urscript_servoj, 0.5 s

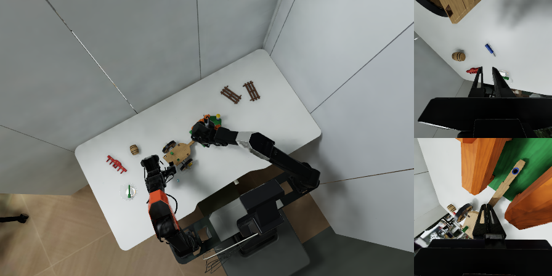R joints 41 146 -110 19 1 90, 428 61 49, 36 40 -84, -66 -53 -54, 0. L joints -6 107 -60 18 11 97, 363 317 110, 36 16 -92, -92 23 -32, 19. Camera 119 148 1462, 20 -10 -98, -46 -89 0
servoj([0.7218, 2.5404, -1.9273, 0.3290, 0.0097, 1.5722]) # right
rq_move(255) # right
servoj([-0.1101, 1.8716, -1.0464, 0.3097, 0.1995, 1.6955]) # left
rq_move(205) # left

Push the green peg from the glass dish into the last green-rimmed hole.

servoj([0.7200, 2.5428, -1.9301, 0.3392, 0.0114, 1.5698]) # right
servoj([0.0600, 1.9066, -1.1156, 0.4123, 0.1103, 1.4597]) # left
rq_move(207) # left
